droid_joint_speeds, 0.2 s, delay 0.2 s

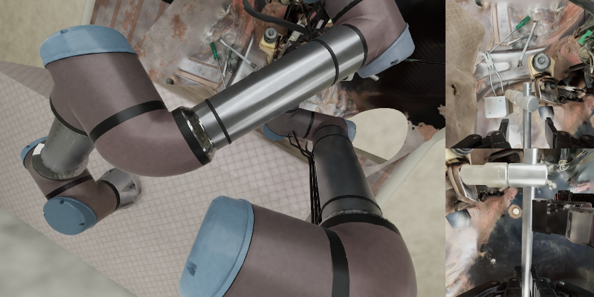R joints 102 -34 102 -193 -112 -250, 700 -116 394, 60 -26 -76, 75 -15 64, 13. L joints 57 -23 40 -90 -93 59, 716 -32 433, -28 12 -95, 96 -1 -28, 47. Camera 471 -31 1105, -27 11 -96, 43 -88 -22

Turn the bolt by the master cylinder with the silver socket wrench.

[0.00, 0.00, 0.00, 0.00, 0.00, 0.00, 1.00, 0.00, 0.03, -0.01, 0.00, -0.01, 0.01, 0.64]
